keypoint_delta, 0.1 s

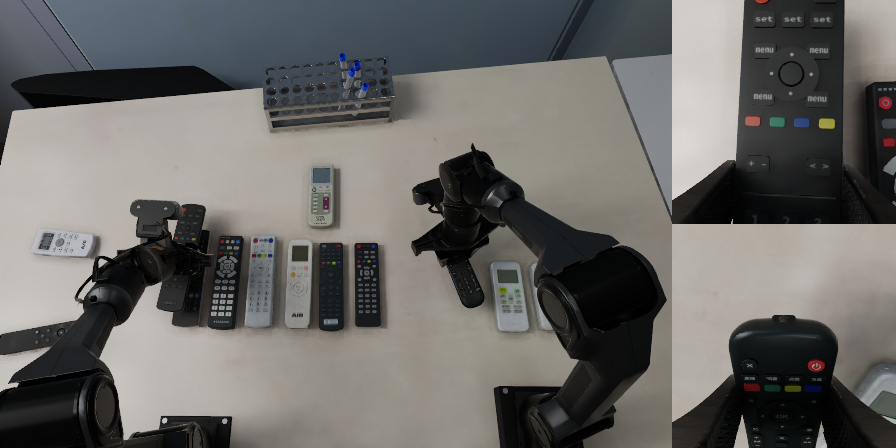R 182 818 292, 5 98 -18, 95 1 32, 42. L -316 828 301, 4 92 39, 100 -1 -8, 48. Camera 886, -3 92 40, 100 4 0

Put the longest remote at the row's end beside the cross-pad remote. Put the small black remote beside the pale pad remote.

R481511489491494498466497462 L450507479479498508510498499
